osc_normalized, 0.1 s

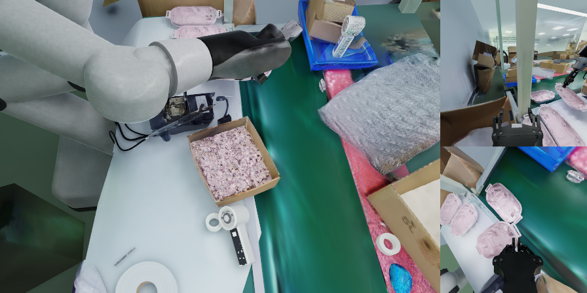R 507 -98 72, 5 45 -89, 63 -71 -32, 6. L 366 320 166, 93 -28 -24, -29 -96 0, 69. Camera 366 -714 790, 3 46 -89, 100 -7 -1

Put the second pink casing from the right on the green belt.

[0.173, -0.092, 0.016, 0.020, -0.029, -0.189, 1.00, 0.000, 0.000, 0.000, 0.000, 0.000, 0.000, -1.00]
